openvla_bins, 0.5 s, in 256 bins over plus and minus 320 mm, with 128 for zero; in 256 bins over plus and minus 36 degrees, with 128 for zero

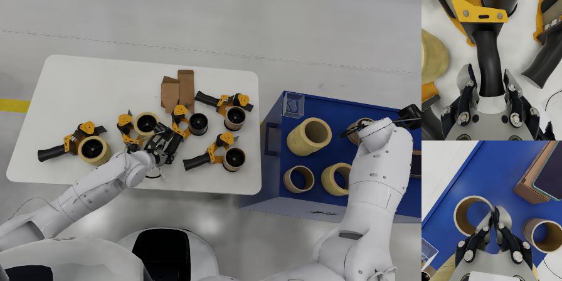R 559 -6 775, 53 -4 84, 46 85 -26, 4. L -163 42 926, 38 -18 91, 82 51 -24, 54. Camera 934, 8 -34 -94

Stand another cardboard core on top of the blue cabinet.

131 135 130 125 128 136 0 128 128 128 128 128 128 29
